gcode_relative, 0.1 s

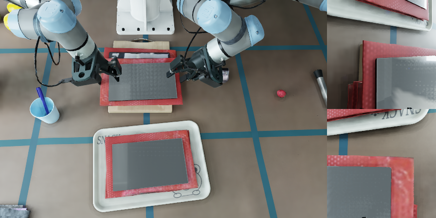R 405 -136 80, 0 25 -97, 0 -97 -25, 66. L 405 101 90, 0 -64 -77, 0 -77 64, 61. Camera 850 2 799, -41 7 -91, 6 100 5

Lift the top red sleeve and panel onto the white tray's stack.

T1 G91 G1 X5.7 Y0.3 Z0.4 A0.0 B0.0 C0.0 S65.4
T2 G91 G1 X5.7 Y0.3 Z-0.4 A-0.1 B0.0 C0.2 S60.0
